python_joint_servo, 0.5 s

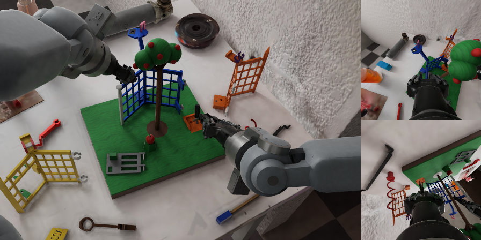R joints -27 48 -52 112 -96 -18 -68, 525 -134 94, 84 -2 -54, 22 92 32, 14. L joints 141 68 -70 -72 -104 19 20, 650 15 167, 31 -49 -82, -85 -53 0, 24. Camera 66 184 845, 51 -28 -81, -38 -92 8
right.servo_j([-0.471, 0.832, -0.903, 1.958, -1.677, -0.318, -1.180])
right.gripper.move(0.014)
left.servo_j([2.467, 1.191, -1.217, -1.251, -1.815, 0.332, 0.349])
left.gripper.move(0.024)

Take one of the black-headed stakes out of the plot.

right.gripper.move(0.000)
left.servo_j([2.475, 1.195, -1.210, -1.255, -1.810, 0.335, 0.361])
left.gripper.move(0.025)
